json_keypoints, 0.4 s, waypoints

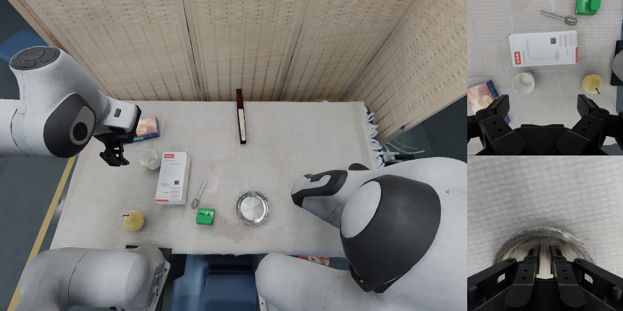R 281 -391 36, 0 0 -100, 20 98 0, 13. L 328 259 319, 0 0 -100, -100 -1 0, 85. Camera 79 -67 884, 40 2 -91, 7 -100 1
{"right": {"points": [280.9, -390.9, 155.9, 277.6, -406.9, 35.9, 284.2, -375.0, 35.9]}, "left": {"points": [328.1, 258.5, 439.2, 275.8, 258.8, 319.2, 380.7, 259.4, 319.3]}}

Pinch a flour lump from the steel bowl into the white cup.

{"right": {"points": [276.6, -389.7, 154.2, 273.4, -405.2, 34.1, 279.5, -373.6, 34.2]}}
